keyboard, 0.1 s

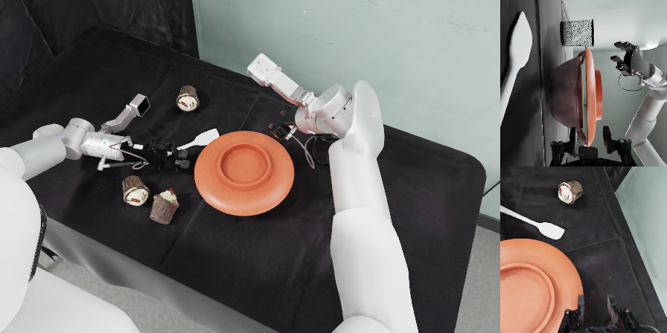R 65 707 565, -31 76 57, 64 -27 72, 32. L -157 790 523, 98 2 -18, 2 -100 0, 37. Camera 871, 0 84 54, 100 0 0

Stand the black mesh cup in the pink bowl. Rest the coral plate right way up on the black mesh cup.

R> d22 f1 s1 k1 e4 j3 z4 L> f1 x1
